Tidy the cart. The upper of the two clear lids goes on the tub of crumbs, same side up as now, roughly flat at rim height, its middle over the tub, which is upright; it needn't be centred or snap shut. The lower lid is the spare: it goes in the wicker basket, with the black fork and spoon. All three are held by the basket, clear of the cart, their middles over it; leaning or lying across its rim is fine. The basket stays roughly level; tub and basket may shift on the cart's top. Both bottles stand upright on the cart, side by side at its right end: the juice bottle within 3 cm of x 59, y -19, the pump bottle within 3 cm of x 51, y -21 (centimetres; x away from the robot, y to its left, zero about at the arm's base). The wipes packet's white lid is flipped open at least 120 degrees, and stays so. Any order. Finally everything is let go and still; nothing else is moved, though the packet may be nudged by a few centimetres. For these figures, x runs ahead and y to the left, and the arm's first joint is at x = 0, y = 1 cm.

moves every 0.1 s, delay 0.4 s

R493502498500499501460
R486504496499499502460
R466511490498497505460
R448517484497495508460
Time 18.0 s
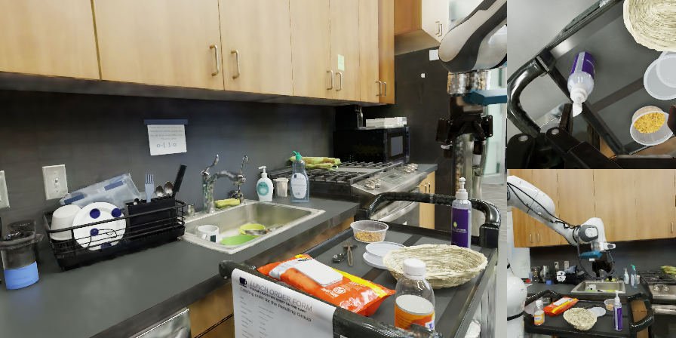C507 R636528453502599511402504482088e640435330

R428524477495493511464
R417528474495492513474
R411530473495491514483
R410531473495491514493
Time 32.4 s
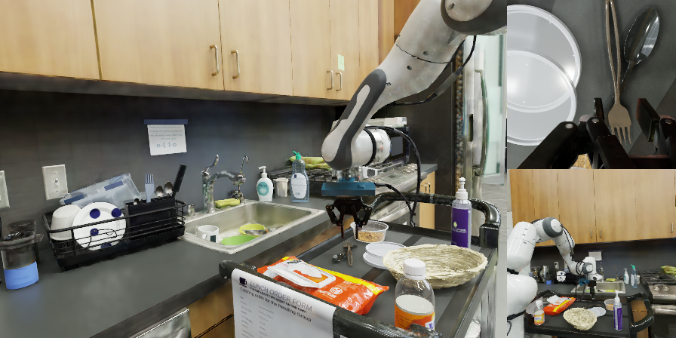C507 R566583473501600500408501540037e603453381

R497529501
R498526502
R499518502
R499512503
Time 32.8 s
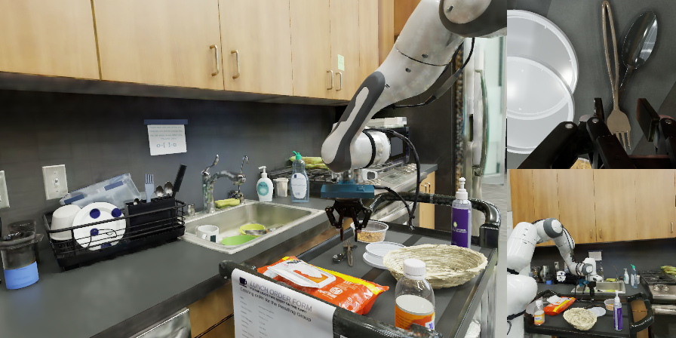C507 R565586473500600500409500541037e602454382

R499507503
R499505502
R499503502
R499503501
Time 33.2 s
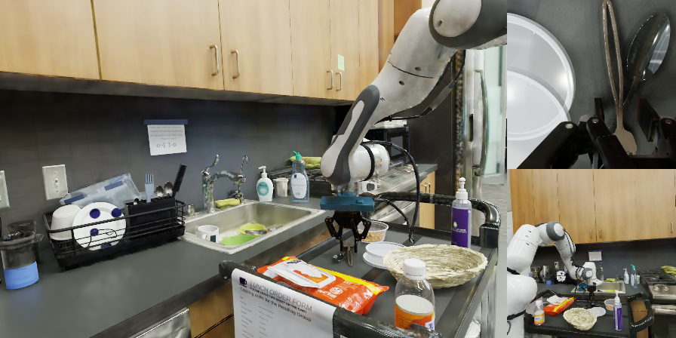C507 R565594473500600500409500542037e600458385

R499503501
R499503501
R499502501
R499502501
R500502501
R500502501
R500502500
R500502500
R500502500
R500502500
R500502500
R500502500500499500464
R500502500500499500464
R501503500499499500466
R502503499499500500476
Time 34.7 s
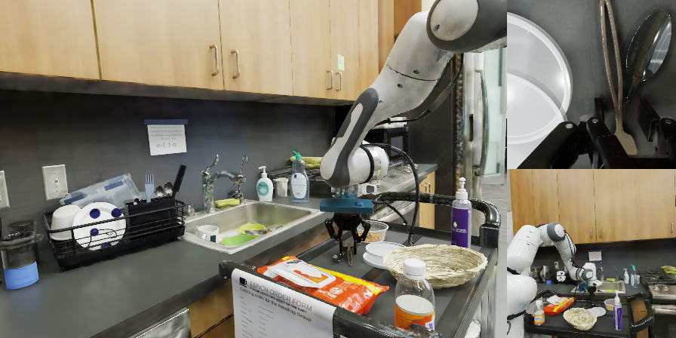C507 R565595473500600500409500542037e599459386

R503503499499500499486
R503503498499499499492
R503503498499499499492
R503503498499499499492
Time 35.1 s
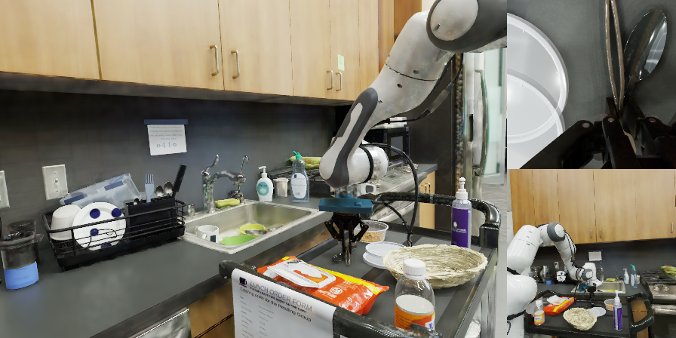C507 R564595474499600501409499543012e599459386

R503503498
R503503498
R503503498
R503503498
R503503498
R503503498
R503498498
R503492498
R503477498
R503461498
R504439497499501499492
R505421496
R514417483500511499492
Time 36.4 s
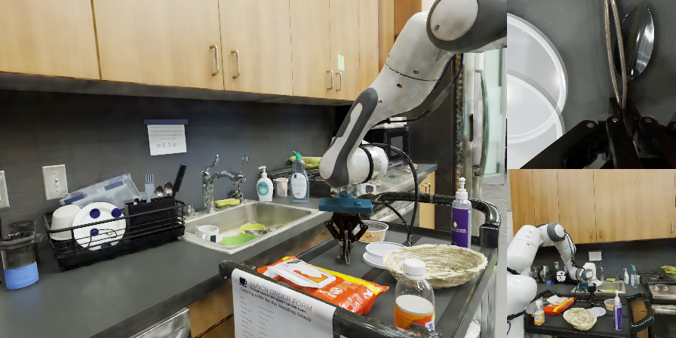C507 R564595474499600500409499542009e599458386

R523422470501521499492
R539439448501530499492
R553454429500535499492
R562470414500536500492
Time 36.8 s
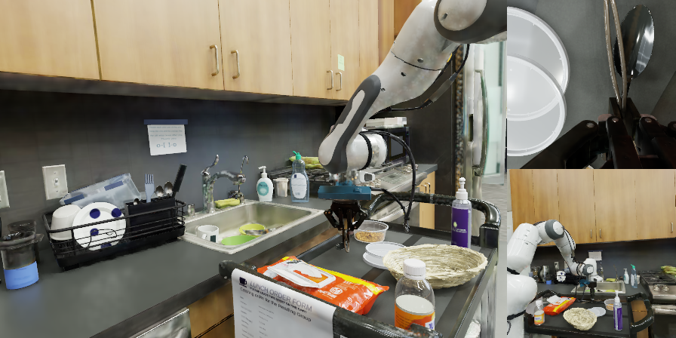C507 R564584475499600499410500543009e602454382

R566479406500536501492
R564488405501537502492
R561494406502538503492
R551504417503537503492
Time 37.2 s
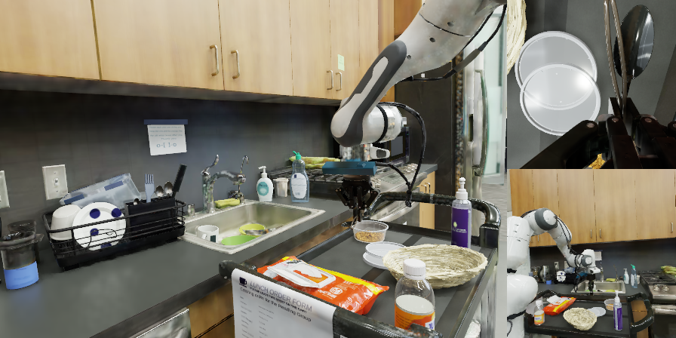C507 R573568467501600500425501566009e612444371

R543511430504535503492
R526523451504526503492
R513533468504517503492
R504536482504510502492
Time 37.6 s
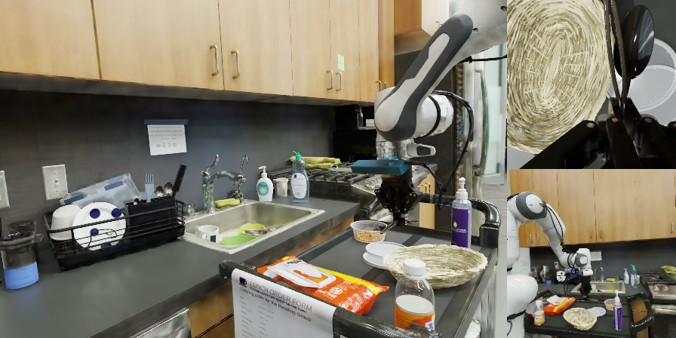C507 R593567444503600497454505589009e628436356

R500537490503506501492
R499531496502504501492
R498525498501503501492
R497517499
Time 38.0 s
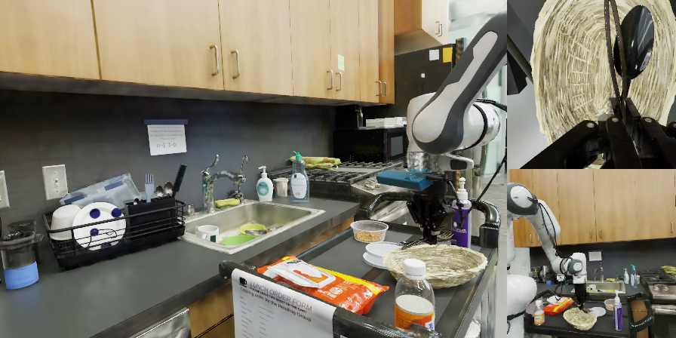C507 R602575430501600498477502597009e636435349

R495512499
R495505499
R495501500
R495498500
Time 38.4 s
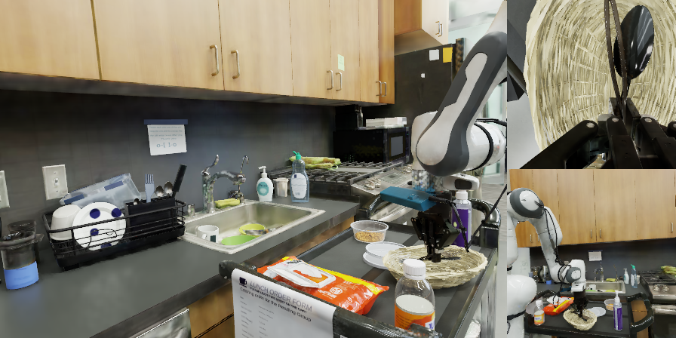C507 R603585429501600499480502598009e631435355

R494496500
R494496500
R494496500
R494496500
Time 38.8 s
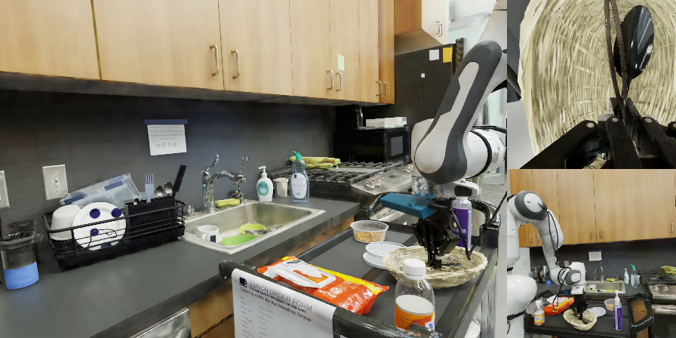C507 R603588428502600498481502598009e628436358

R494496500
R494496500
R495496499
R497496499
R499497499
R500497499
R501497499
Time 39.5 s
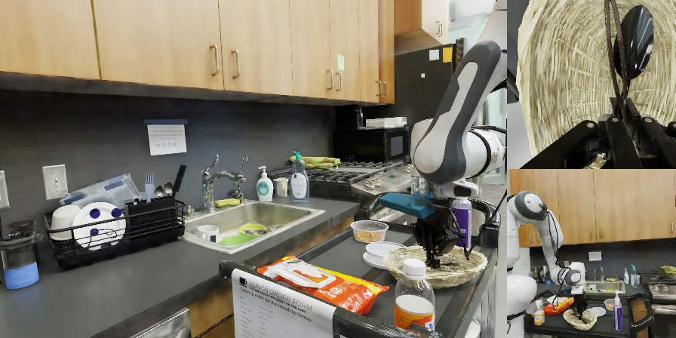C507 R602588429501600499481501598009e628436358

R501497499
R501497499
R501497499
R501497499
R501497499
R500497498
R500497498
R500498497
R500499497
R500499496
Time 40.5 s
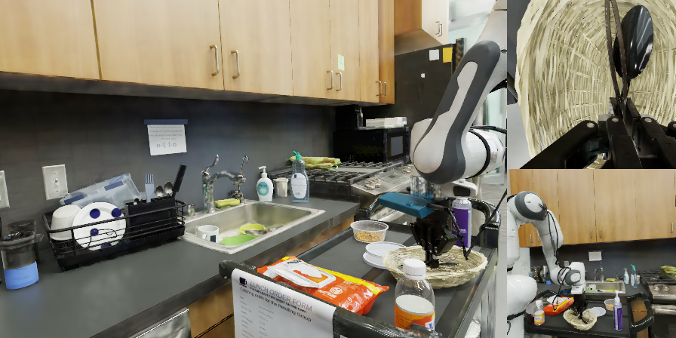C507 R602588429500600500481501598009e628436357

R500500496
R500499496500500500514
R500499496500500500513
R500499496500500500513
R500500496
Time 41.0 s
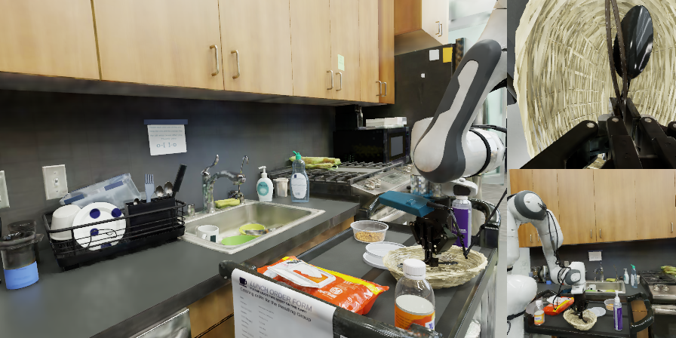C507 R602587429500600500481500598009e628436357

R500500496
R500500496
R501500497
R501500498
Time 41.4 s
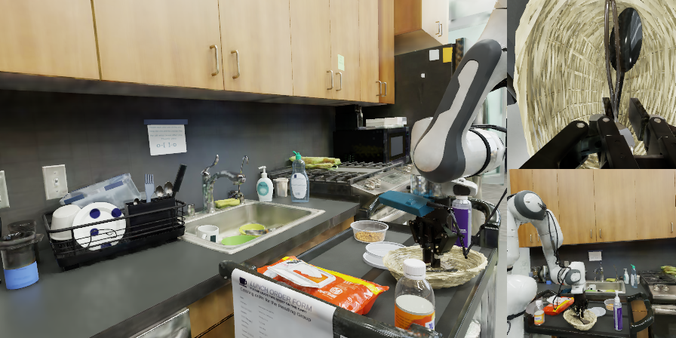C507 R602587429500600500481500598022e629436357

R501500498
R501500498
R501500498
R501493498
R500487498
R501468499
R502452499499501499500
R505445509494508498500
R507443520490515498500
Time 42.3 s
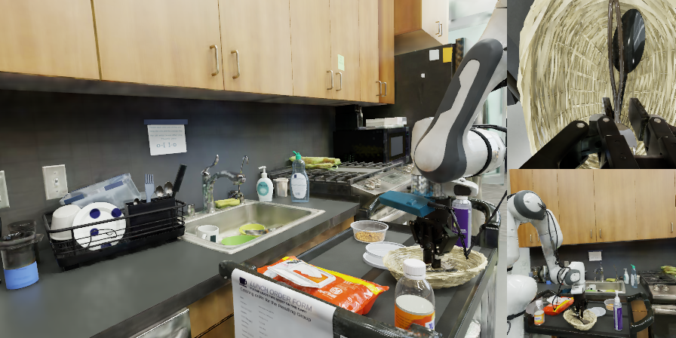C507 R601587429500600500481500598022e630436356

R508458536483523497500
R508476546478529497500
R507492555473532498500
R506505561471533498500
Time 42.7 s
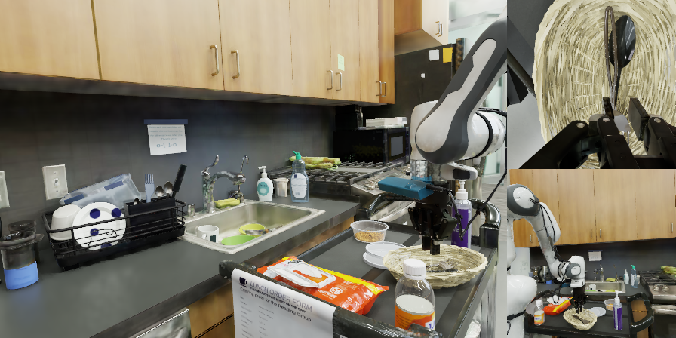C507 R601576429499600497483502598022e635435350

R505512566470533500500
R504515568469533502500
R503515570469534505500
R503514570470534508500
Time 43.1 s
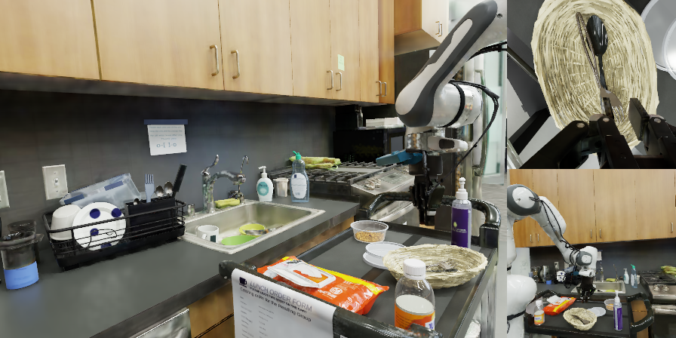C507 R603564438492597479509522597022e634436354

R502514571471534511500
R502514570472534514500
R501528558476527513500
R499543546481520511500
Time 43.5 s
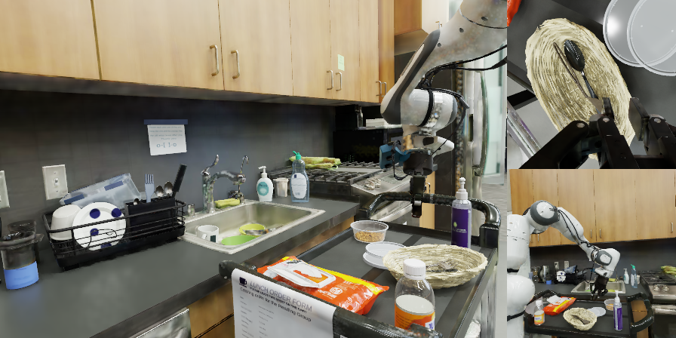C507 R605563454473587459537548579022e622445377

R495555529486511506500
R491561516490505503500
R489557508492502501500
R490552505494501501500
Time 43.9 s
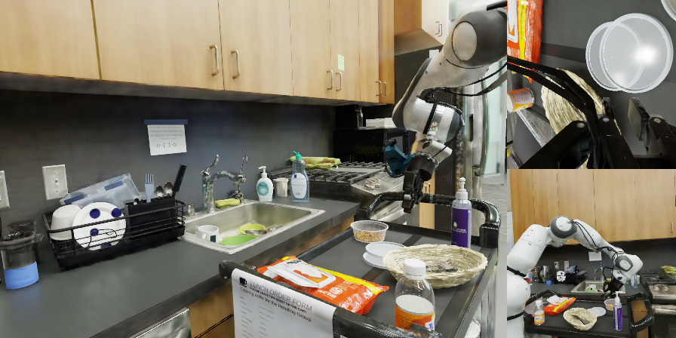C507 R607565472446571456550570551022e623461398

R493542506496501500500
R495534506497501501500
R497527506
R497523505
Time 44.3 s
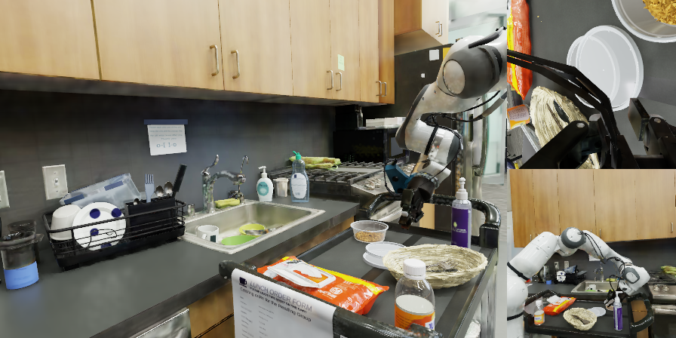C507 R607579476440566454551575542022e625473407

R497521504
R496521503
R495519503
R495517503
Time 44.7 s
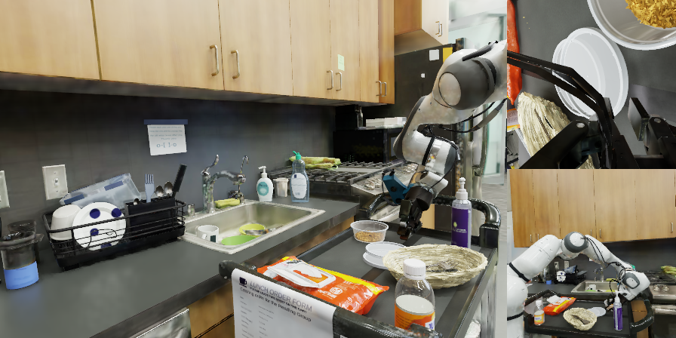C507 R607586476441566453551575541022e624478410

R495515503
R496514503
R496514502
R497513502
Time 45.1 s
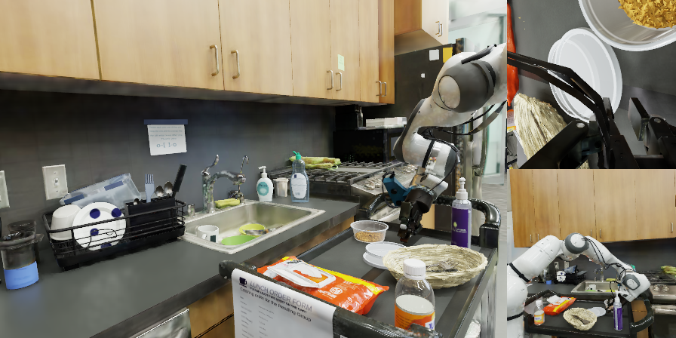C507 R607588477441566453551576541022e624479411

R498510501
R498506502
R498503501
R498502501
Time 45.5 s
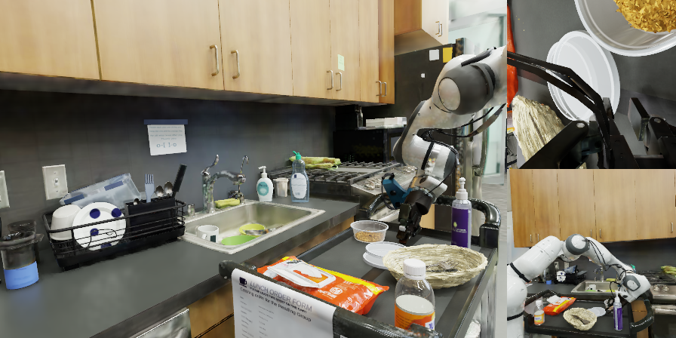C507 R606590477440565453551576540022e625480412

R498502500
R498503500
R499503500
R499503500
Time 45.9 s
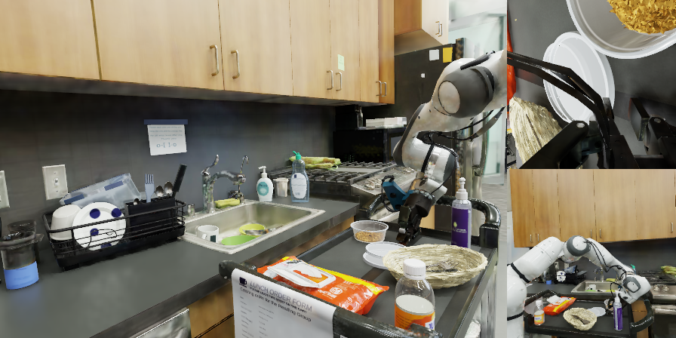C507 R606591477440564453550576540022e625482412

R499503500
R498503499
R498503499
R498503499
R499502500
R499502500
hold
R497501499
R495500499
R493499498
R491499497
R490499495
R490499494
R490499492
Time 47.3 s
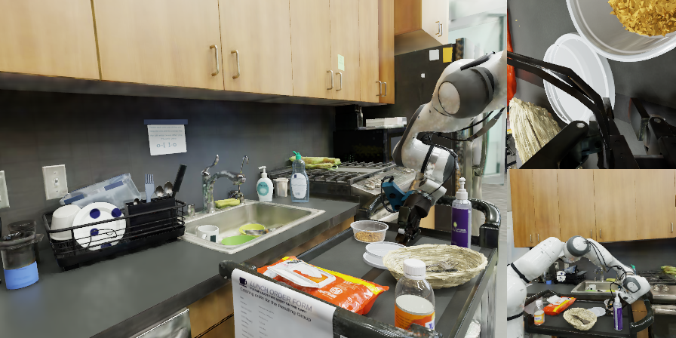C507 R605592477439564453550577540022e625482412

R489499490
R490499489
R490499488
R492499488
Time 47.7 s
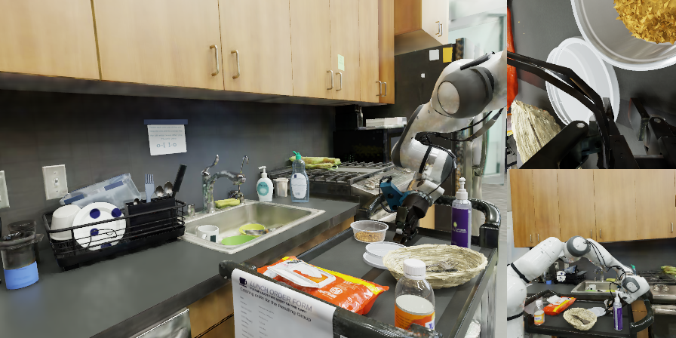C507 R603592477439564452549577541022e625482412

R494499489
R495499489
R496499490
R496499490
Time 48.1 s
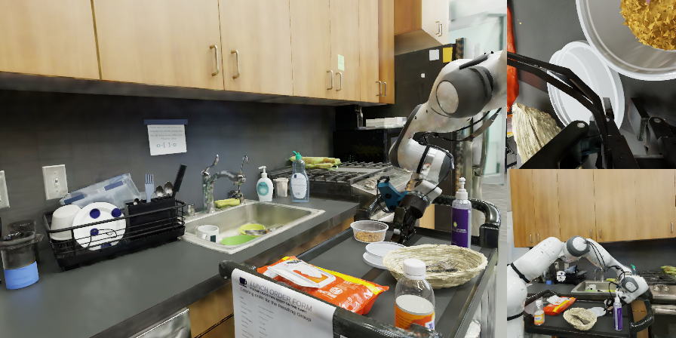C507 R601592477439564452549577541022e624482412

R497499490
R497499490
R497499490
R497499490
R497499492
R499499494
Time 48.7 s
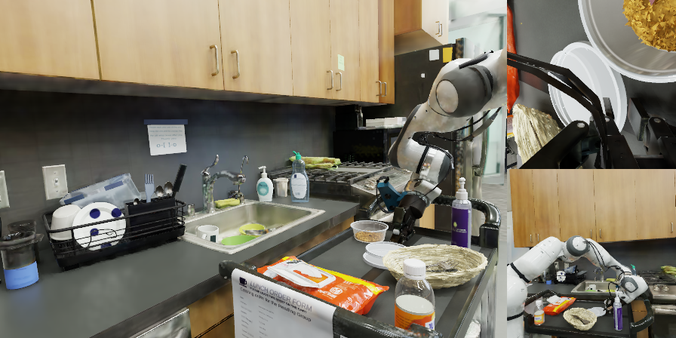C507 R601592477439564452549577541022e624481412

R501498497
R502498500
R502498501
R502498501
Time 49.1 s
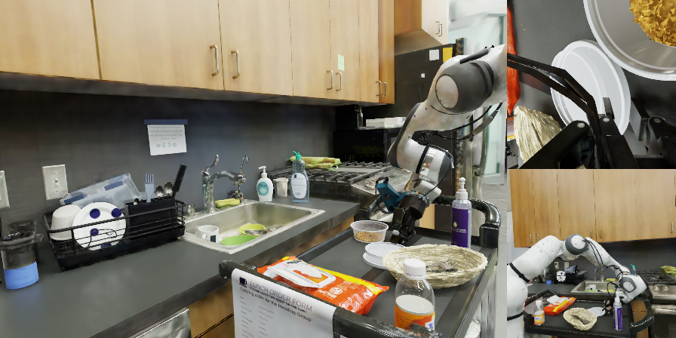C507 R600592474439564453550577540022e623479411

R502498502
R502498502
R502498502
R502498502
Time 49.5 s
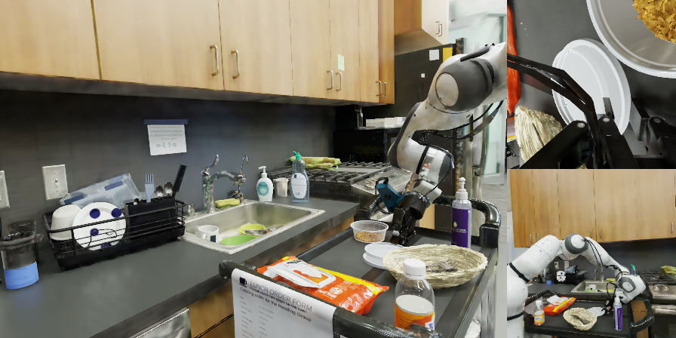C507 R600592474439564453550577540022e623478410

R502498502
R502498502
R502498502500500500479
R502499502500500500479
R502499501500500500481
R502500501500499500487
R502494500499499500487
R501489500499499500487
R500478498
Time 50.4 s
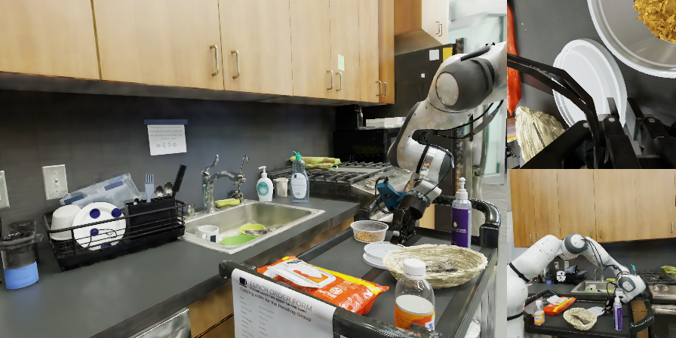C507 R600591474439564453550577540014e623478410

R499468496
R497454493
R496444489499498499489
R496435487501492496490
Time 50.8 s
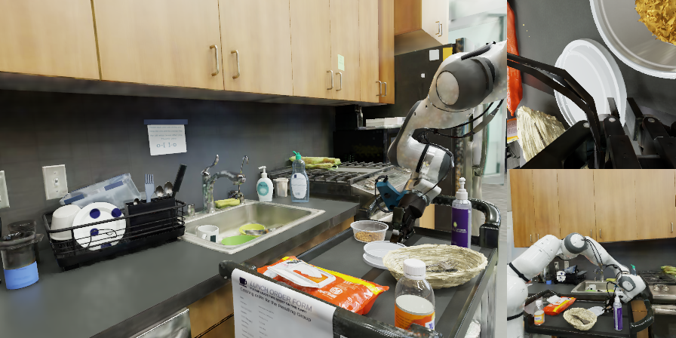C507 R599590474439564453551577540013e623477410

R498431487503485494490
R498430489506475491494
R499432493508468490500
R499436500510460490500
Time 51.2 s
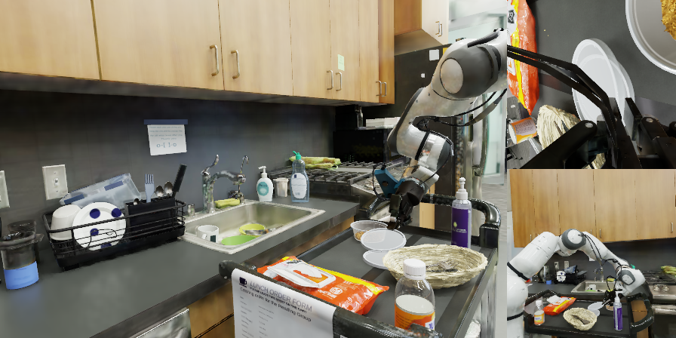C507 R597578475439564454550577540009e623472406

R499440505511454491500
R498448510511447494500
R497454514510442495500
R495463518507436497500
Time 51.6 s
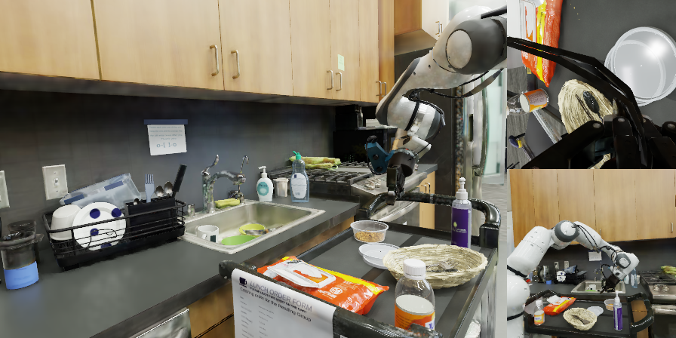C507 R596556472455572447545570556001e621463399

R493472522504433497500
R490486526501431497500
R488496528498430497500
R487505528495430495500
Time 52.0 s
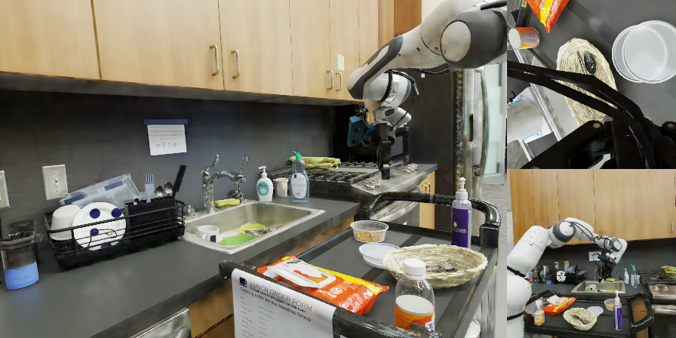C507 R593538473488581443513558580001e615462397

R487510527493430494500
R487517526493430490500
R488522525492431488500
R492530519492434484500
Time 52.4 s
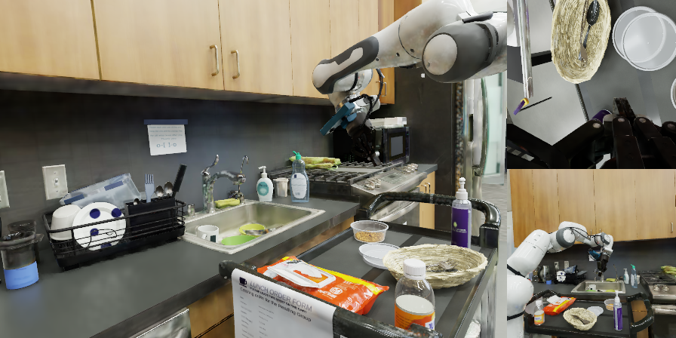C507 R589531478527584453458554573001e606468399

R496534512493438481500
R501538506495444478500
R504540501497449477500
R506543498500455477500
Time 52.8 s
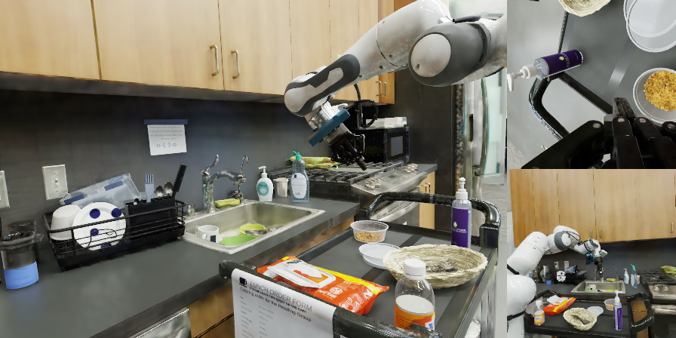C507 R582535486559579482427562529001e596469394

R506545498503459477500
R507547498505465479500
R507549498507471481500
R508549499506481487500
